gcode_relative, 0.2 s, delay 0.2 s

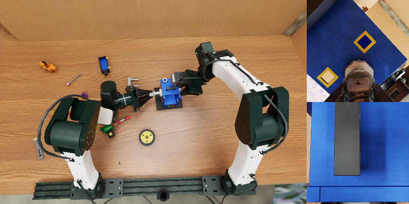R 387 -96 91, -4 50 -87, 100 8 0, 30. L 372 42 89, 30 -94 -18, 71 9 70, 19. Camera 62 39 785, 37 -2 -93, -3 -100 1

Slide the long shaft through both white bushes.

T1 G91 G1 X-1.3 Y0.1 Z-0.1 A0.1 B0.3 C0.0 S0.1
T2 G91 G1 X0.6 Y-3.7 Z-0.1 A-0.1 B0.3 C0.0 S0.0
